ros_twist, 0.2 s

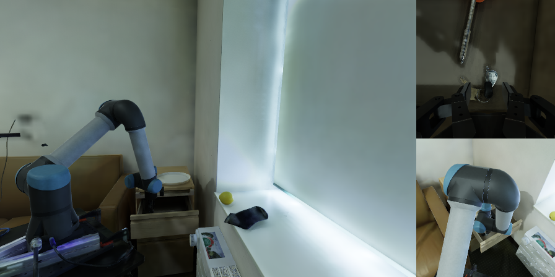R 523 151 81, -1 0 -100, -65 -76 0, 45. Camera -204 -851 713, 78 61 -13, 61 -79 1

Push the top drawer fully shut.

twist: {linear: {x: 0.007, y: 0.000, z: 0.083}, angular: {x: 0.00, y: 0.00, z: 0.00}}
gripper: {position: 0.045}
